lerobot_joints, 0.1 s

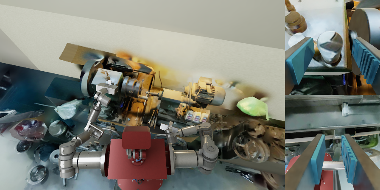R joints 148 -68 -17 115 32 -96 -59, 309 -270 80, 35 -21 -91, -34 -94 9, 20. L joints -122 -97 120 -100 5 85 -18, 610 217 316, 72 -18 -67, -25 -97 -1, 49. Camera -92 -20 1406, 48 -1 -88, -1 -100 0
{"right_j1.pos": 148.1, "right_j2.pos": -68.3, "right_j3.pos": -16.8, "right_j4.pos": 115.4, "right_j5.pos": 32.3, "right_j6.pos": -96.4, "right_j7.pos": -58.7, "right_grip.pos": 27, "left_j1.pos": -121.8, "left_j2.pos": -97.5, "left_j3.pos": 120.0, "left_j4.pos": -99.7, "left_j5.pos": 4.9, "left_j6.pos": 85.2, "left_j7.pos": -17.8, "left_grip.pos": 66}

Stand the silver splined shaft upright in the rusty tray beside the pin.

{"right_j1.pos": 148.1, "right_j2.pos": -68.3, "right_j3.pos": -16.8, "right_j4.pos": 115.4, "right_j5.pos": 32.3, "right_j6.pos": -96.4, "right_j7.pos": -58.7, "right_grip.pos": 26, "left_j1.pos": -122.0, "left_j2.pos": -96.7, "left_j3.pos": 120.7, "left_j4.pos": -99.4, "left_j5.pos": 4.3, "left_j6.pos": 84.7, "left_j7.pos": -18.8, "left_grip.pos": 39}
